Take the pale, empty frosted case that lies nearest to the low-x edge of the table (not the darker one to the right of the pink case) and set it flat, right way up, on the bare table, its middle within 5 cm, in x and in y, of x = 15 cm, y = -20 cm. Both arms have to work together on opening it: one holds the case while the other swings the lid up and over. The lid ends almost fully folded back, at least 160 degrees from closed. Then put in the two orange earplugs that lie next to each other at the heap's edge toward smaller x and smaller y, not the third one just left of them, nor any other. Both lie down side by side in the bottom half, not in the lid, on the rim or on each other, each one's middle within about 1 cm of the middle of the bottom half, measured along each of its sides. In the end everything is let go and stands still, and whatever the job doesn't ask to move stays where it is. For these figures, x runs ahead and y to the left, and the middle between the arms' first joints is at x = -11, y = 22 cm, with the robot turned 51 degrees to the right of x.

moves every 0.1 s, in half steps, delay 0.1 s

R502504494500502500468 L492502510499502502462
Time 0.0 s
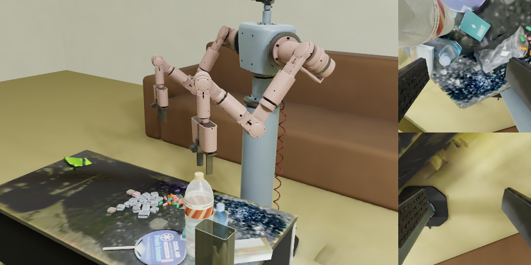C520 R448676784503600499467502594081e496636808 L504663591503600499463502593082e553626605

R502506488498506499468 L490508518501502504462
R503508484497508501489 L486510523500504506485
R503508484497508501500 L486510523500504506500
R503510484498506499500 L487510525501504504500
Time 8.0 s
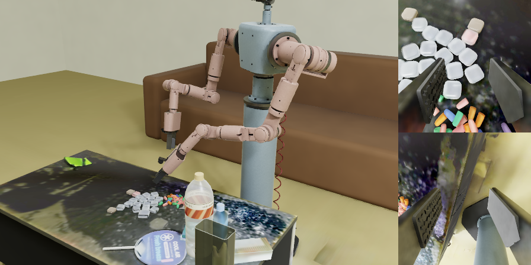C520 R462701736493597477530524592050e521645794 L448712665436576508513500599044e565640628

L496522505
L496518505502500501500
L497518503
L497518501
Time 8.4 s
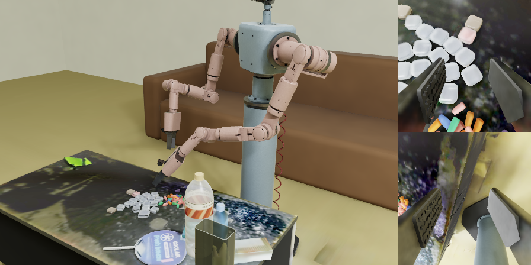C520 R462701736493597477529524592050e520645796 L447715667436576508513500599044e563640630

L497516501
L497516501
L497514501
Re490498509 L500512500499498502500e492496493
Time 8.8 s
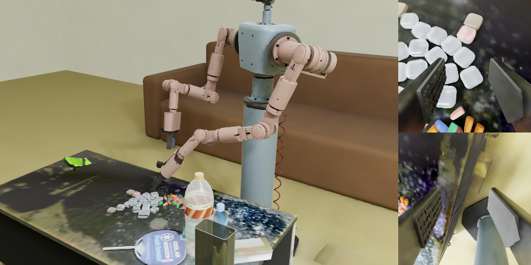C520 R462701736493597477529524592050e520645796 L446718667436576508513500599044e562639631

Re490498511 L500512500e494496492
L501514498
L501512498
L500510500
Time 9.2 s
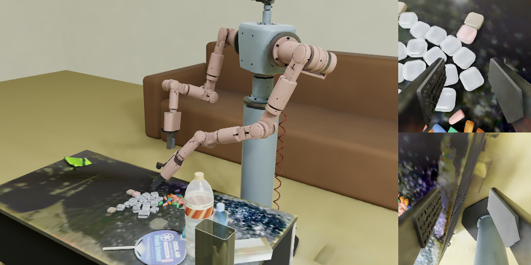C520 R462701736493597477529524592050e519645797 L445719668435575508513501599044e560638631

L500510500
L502508501
L503508499
L503510499
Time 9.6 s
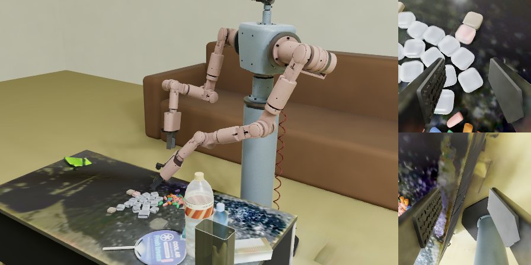C520 R462701736493597477529524592050e519645797 L445720668435575508513501599044e560637632

Re490498509 L501510498
Re490498511 L503510499
L503508499
L503510499
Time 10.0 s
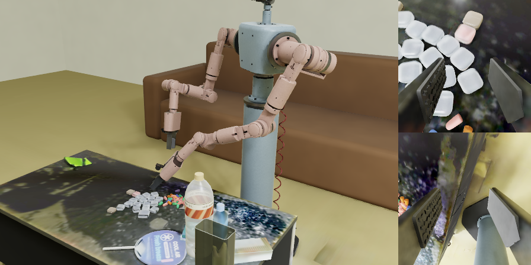C520 R462701736493597477529524592050e518645798 L444721668435575508513501599044e559637633

L501510498
L500508500
L502508501
L503508499
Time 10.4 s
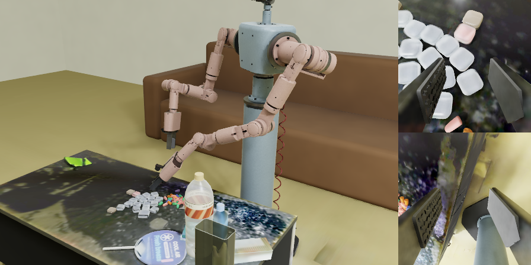C520 R462701736493597477529524592050e518645799 L444722669435575508513501599044e558636634

L505506498
Re492498506 L505506498
Re492498506 L505506498
L503506497
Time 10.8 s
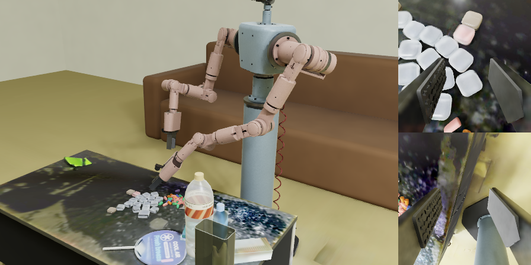C520 R462701736493597477530524592050e517645799 L443722669435575508513501599044e558636634

L503506497
L505506498
L505506498
L505506498
L503506497
L503506497
L505504498
L505504498
L505506498
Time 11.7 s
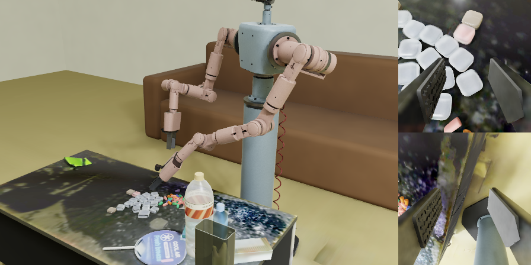C520 R462701736493597477529524592050e517645800 L443722669435575508513501599044e558636634

L503506497
L503506497
L505506498
L505506498
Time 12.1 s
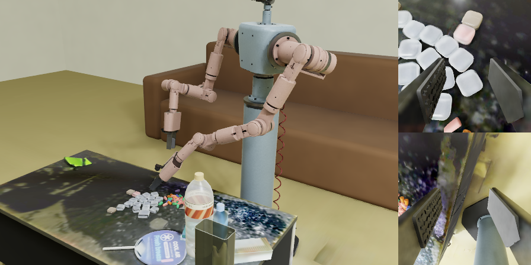C520 R462701736493597477529524592050e517645800 L444722669435575508513501599044e558636634

L505506498
L505506498
L503506497
L503506497
L505504498
L505504498
L505506498
L503506497
L503506497
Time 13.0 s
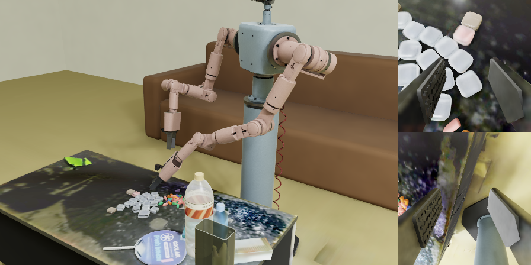C520 R462701736493597477529524592050e517645800 L443722669434575508513501599044e558636634

L506506496
L505506498
L505506498
L503506497
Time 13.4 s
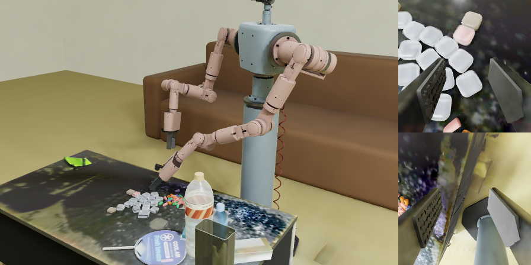C520 R462701736493597477529524592050e517645800 L443722669435575508513501599044e558636634

L503506497
L505506498
L505504498
L505506498
L505506498
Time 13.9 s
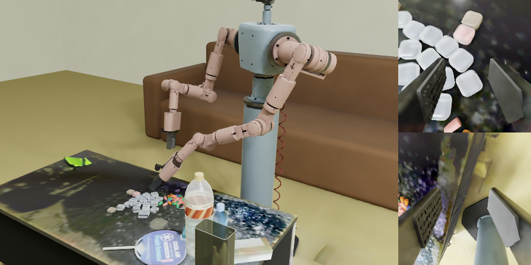C520 R462701736493597477529524592050e517645800 L443722669435575508513501599044e558636634

L503506497
L503506497
L505512498502500501460
L506518500502500501460
L506516500501500498480
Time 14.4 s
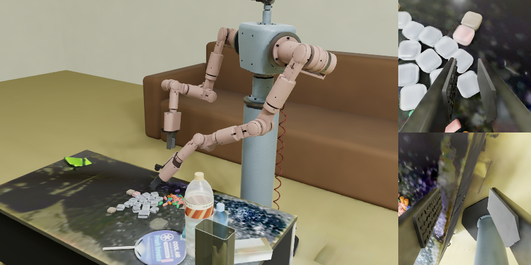C520 R462701736493597477529524592050e517645800 L443722669434575508513501599010e558636634

L504514499
L504516499
L504516499
L504512499
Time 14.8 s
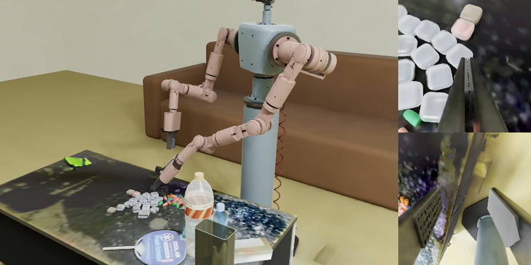C520 R462701736493597477529524592050e517645800 L444725669435575508514501599000e557635635

L504512499
L506512500
L504512499
L504512499
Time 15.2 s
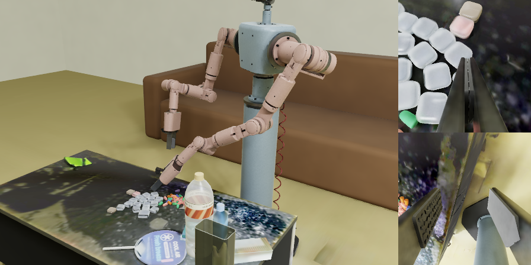C520 R462701736493597477529524592050e517645800 L444727670435575508514501599000e557635636

L504512499
L504510499
L504508499
L505508498e494498492
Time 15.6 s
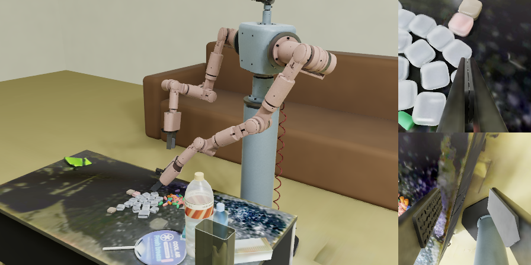C520 R462701736493597477529524592050e517645800 L444728670435575508514501599000e556634637

L505510498e494496492
L504510495
L504510495
L505510498
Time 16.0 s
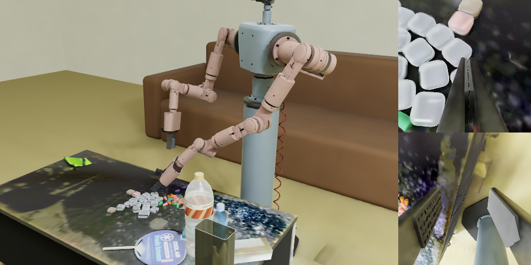C520 R462701736493597477529524592050e517645800 L444729670435575508513501599000e555634636

L505510498
L504508499
L503508497
L503508497
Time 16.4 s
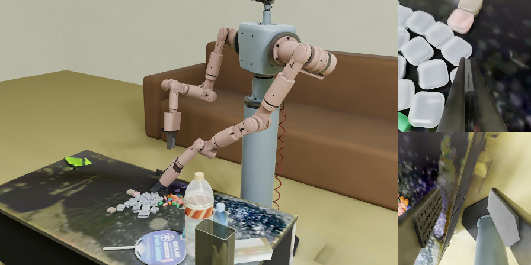C520 R462701736493597477529524592050e517645800 L444729670435575508514501599000e555633637

L505510498
L504510499
L504508499
L505506498
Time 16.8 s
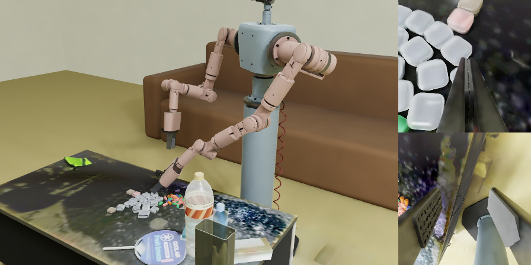C520 R462701736493597477529524592050e517645800 L444730670434575508514501599000e554633637

L505506498
L505506498
L505506498
L505506498
L505506498
L505506498
L505506498
L503504497
L503502497
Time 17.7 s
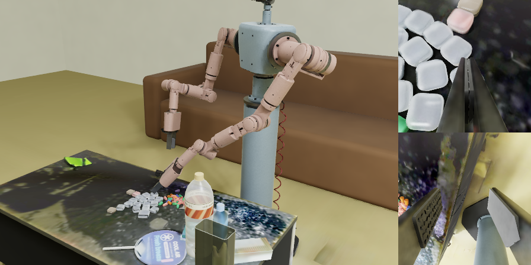C520 R462701736493597477529524592050e517645800 L444730670434575508514501599000e554633638

hold
L501504498
L501506498
L500500500
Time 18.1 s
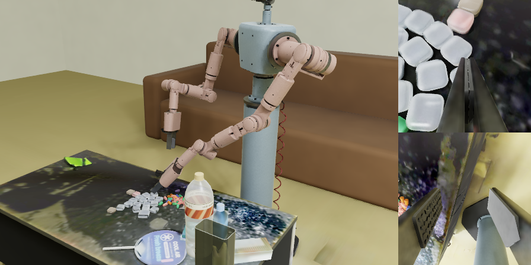C520 R462701736493597477529524592050e517645800 L443730670434575509514500599000e554633637

L500500500
hold
hold
L504502501
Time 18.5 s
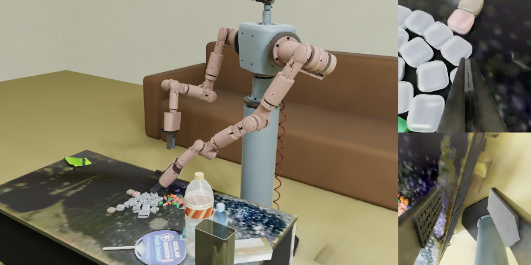C520 R462701736493597477529524592050e517645800 L443730670434575509514501599000e554632638

L506502502
L507502509
L510502514
L512502521
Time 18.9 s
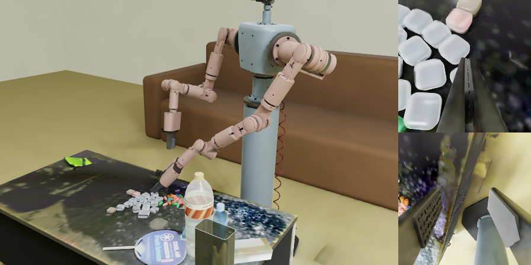C520 R462701736493597477529524592050e517645800 L444730671434575508513500599000e555633638

L515502524
L516502527
L515502524
L517502525500506500500
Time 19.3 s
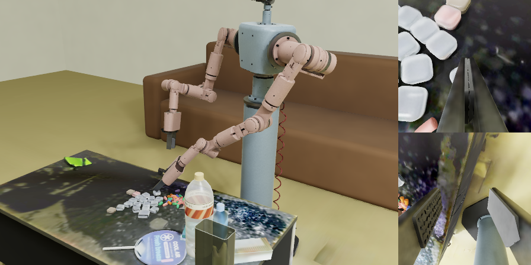C520 R462701736493597477529524592050e517645800 L446730675434575508513501599000e557635640

L519502526500512500500
L519504524502512501500
L516504520502510501500
L516504520500512500500
